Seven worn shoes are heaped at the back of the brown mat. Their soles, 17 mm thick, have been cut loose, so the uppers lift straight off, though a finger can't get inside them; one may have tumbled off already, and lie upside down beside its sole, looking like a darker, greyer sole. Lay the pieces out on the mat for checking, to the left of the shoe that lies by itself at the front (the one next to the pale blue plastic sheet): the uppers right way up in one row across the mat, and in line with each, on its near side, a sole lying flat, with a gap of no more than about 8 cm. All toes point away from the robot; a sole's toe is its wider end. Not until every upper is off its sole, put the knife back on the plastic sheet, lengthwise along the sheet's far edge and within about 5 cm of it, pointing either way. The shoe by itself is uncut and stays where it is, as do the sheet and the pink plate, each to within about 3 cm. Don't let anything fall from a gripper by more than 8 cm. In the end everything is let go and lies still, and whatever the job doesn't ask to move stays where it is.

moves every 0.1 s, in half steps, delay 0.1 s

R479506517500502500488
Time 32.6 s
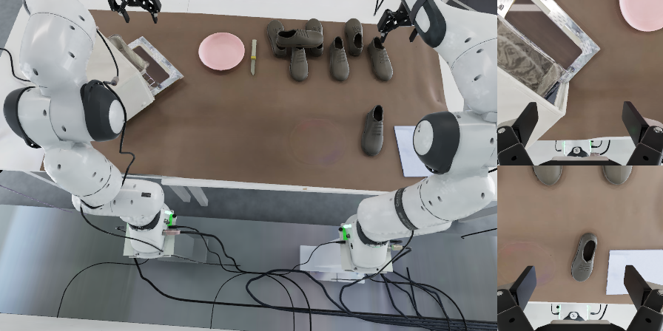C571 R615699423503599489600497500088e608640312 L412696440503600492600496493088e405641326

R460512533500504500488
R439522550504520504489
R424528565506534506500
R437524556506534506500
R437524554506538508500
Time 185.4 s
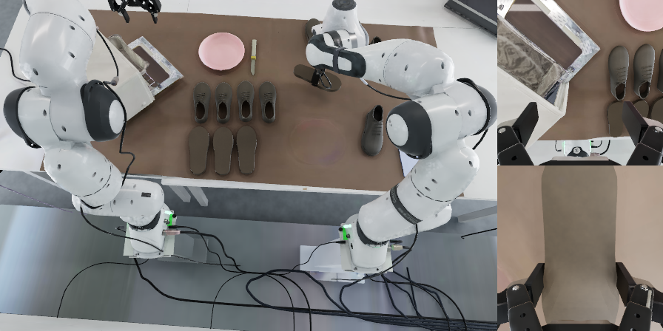C571 R564759430499600498538502592072e598646325 L412697440503600492600496493088e405641326

R467496418506446500490
R467496418506444500490
R469498418504444500490
R469498420504444500490
R469498420506446500490
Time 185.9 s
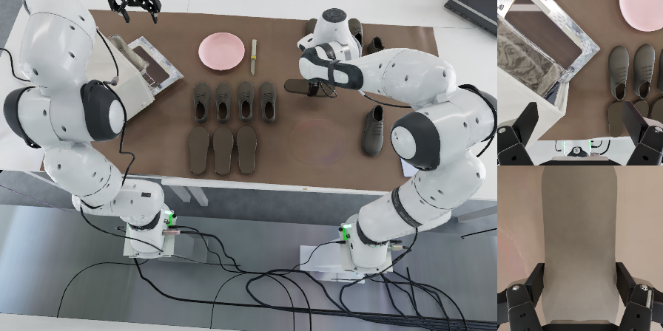C571 R556758419500600498502502600072e598643318 L412697440503600492600496493088e405641326

R469498420506446500490
R469498420506446500490
R469498420504446500490
R469498420504446502490
R469498420504446502490
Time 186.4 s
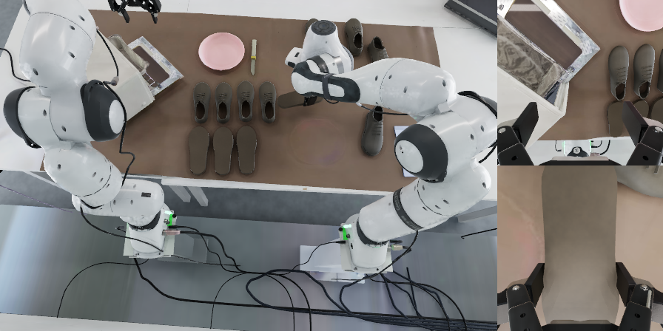C571 R548758408501600498466502594072e597641313 L412697440503600492600496493088e405641326

R469500420504446502490
R469500420504446502490
R469500420504446504490
R469500420504446504490
R469500420502446504490
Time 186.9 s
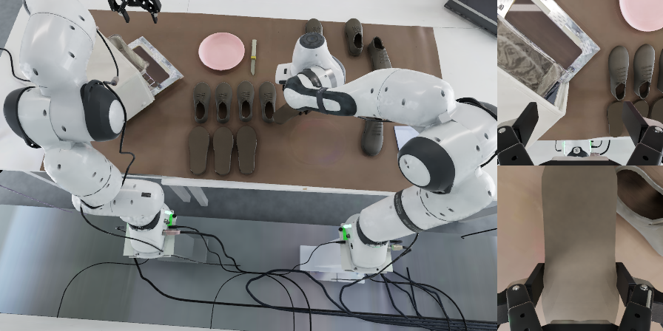C571 R540759397502600499434502575072e597640307 L412697440503600492600496493088e405641326

R467500420502448504490
R467500420502448506490
R467500420502448506490
R467500420500448506490
R467500418500448506490
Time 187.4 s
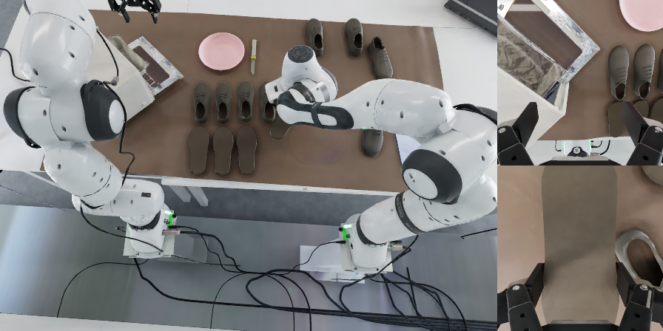C571 R532759386502600499411502546072e596639303 L412697440503600492600496493088e405641326

R467500420500448506490
R467500420500448506490
R469502420502448506490
R469502422502448506490
R467514416502462506490
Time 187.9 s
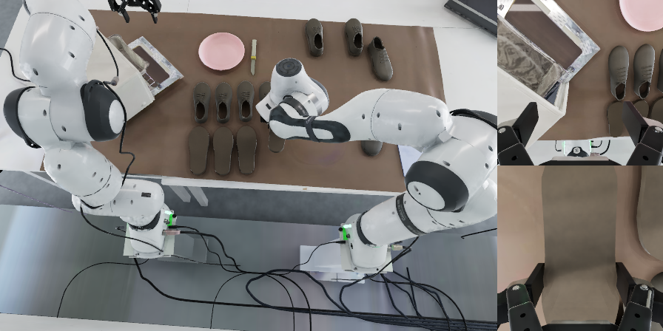C571 R524760375502600499401502511072e596639300 L412697440503600492600496493088e405641326

R464524412500474506490
R467530416500486506490
R482542437500492506490
R495550460
R504554476
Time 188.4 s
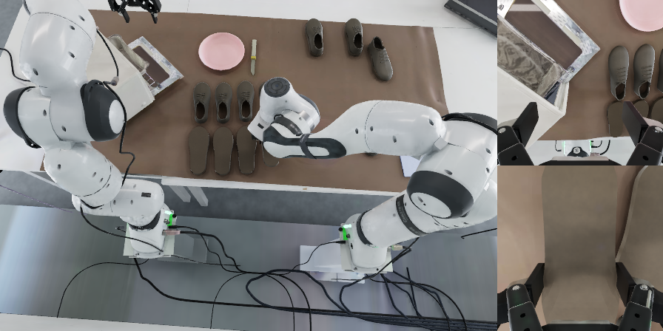C571 R517764364502600500400502496072e595639298 L412697440503600492600496493088e405641326

R507554484498506504490
R507548486
R505540488
R507534490
R509530491
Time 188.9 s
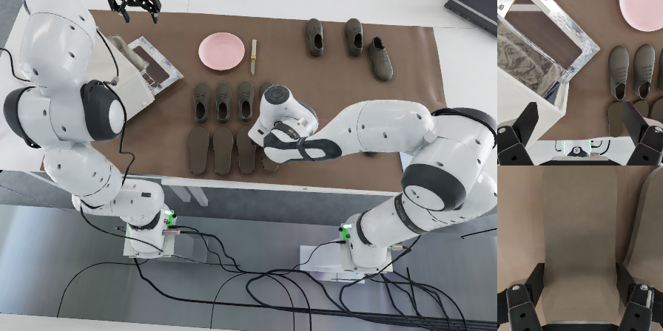C571 R516772363500600498400500496072e593639302 L412697440503600492600496493088e405641326

R509528491502506502490
R511528491504506500490
R512524493504506500490
R514518493504506500490
R514514493504506500490
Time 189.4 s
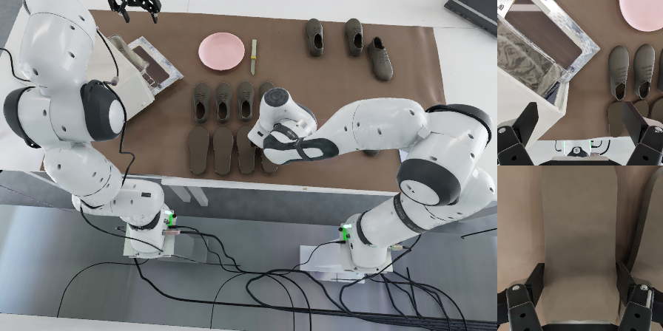C571 R516775363500600498400500496072e592640304 L412697440503600492600496493088e405641326

R514510493504506500490
R514508495504506500490
R514508495504506500490
R514508495504504500490
R512504495
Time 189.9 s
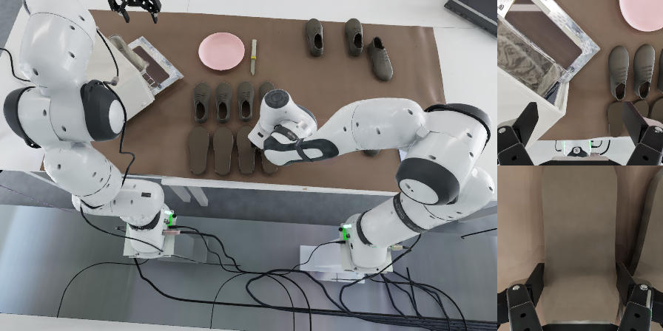C571 R517776363500600499400500498071e591640304 L412697440503600492600496493088e405641326

R508498497
R506496498
R506496498
R506496498
R504496498
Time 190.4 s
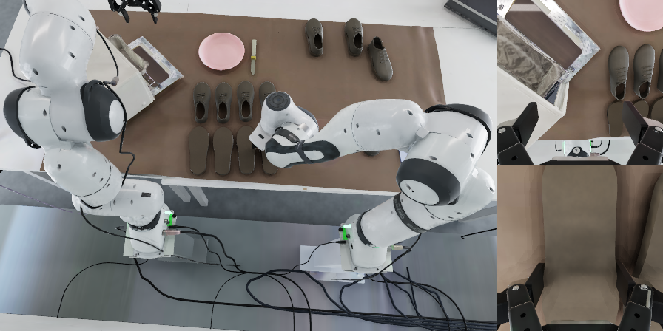C571 R517777362500600499400500498071e592640304 L412697440503600492600496493088e405641326

R502496498
R500496500
R498496500
R498496500
hold
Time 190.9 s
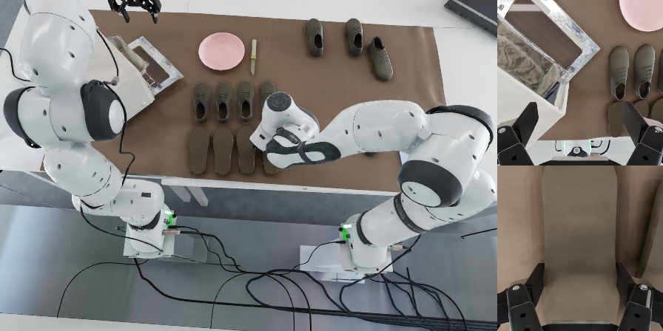C571 R518776362500600500400500498071e592640303 L412697440503600492600496493088e405641326

hold
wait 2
R498500500500500500514
R498500500500500500510
R498500500500500500510
R498500500500500500505
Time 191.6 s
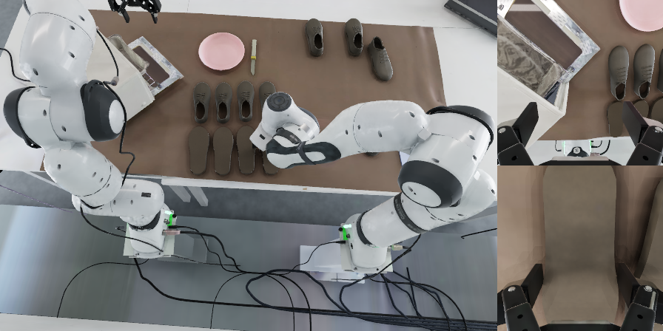C571 R518776362500600500400500498082e592640303 L412697440503600492600496493088e405641326

R500492500
R500484500
R512452525
R521422553
R527424572498516500500
